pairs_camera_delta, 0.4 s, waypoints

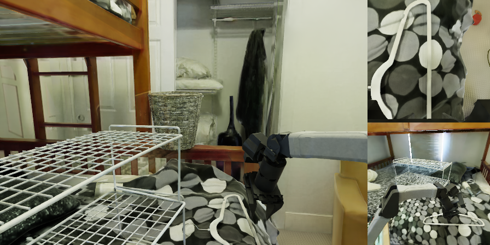R 223 272 719, -6 78 62, 100 6 3, 43. Camera 512, 0 -98 -18

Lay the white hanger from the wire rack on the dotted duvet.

position x=+2 y=-3 z=-3 rotation rx=+0.1 ry=+0.1 rz=+0.6 grip=+1
